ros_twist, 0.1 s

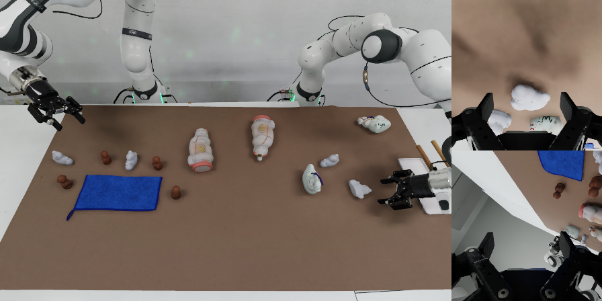R 481 -510 261, 58 69 -45, -80 34 -50, 84. L 611 542 49, -28 -51 -81, 89 -45 -2, 85. Camera 1036 -40 875, -59 2 -80, 1 100 2

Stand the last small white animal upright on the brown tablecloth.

right_twist: {linear: {x: 0.000, y: 0.000, z: 0.000}, angular: {x: 0.00, y: 0.00, z: 0.00}}
right_gripper: {position: 0.085}
left_twist: {linear: {x: 0.000, y: 0.000, z: 0.000}, angular: {x: -0.03, y: 0.02, z: 0.00}}
left_gripper: {position: 0.085}
